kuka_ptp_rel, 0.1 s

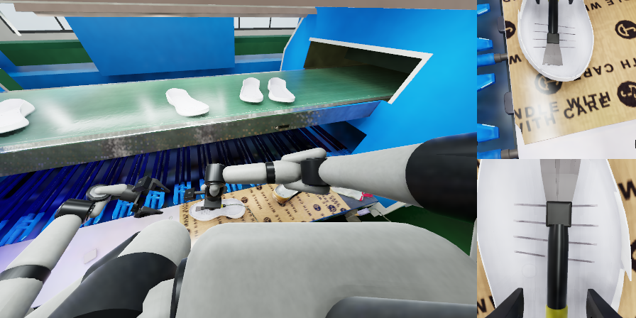R joints -42 -5 -84 -87 23 71 -18, 330 177 -329, 0 19 -98, 100 7 1, 36. L joints 47 70 47 -105 36 -20 -94, 317 362 -265, 4 -79 -61, -100 -6 1, 89. Torso joints 709. Base. Camera 63 61 240, 69 0 -72, 0 -100 0

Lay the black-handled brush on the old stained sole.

R: PTP_REL {A1 -0.08, A2 0.12, A3 0.00, A4 -0.11, A5 0.10, A6 0.04, A7 0.00}
R: GRIP(36.0)
L: GRIP(90.0)
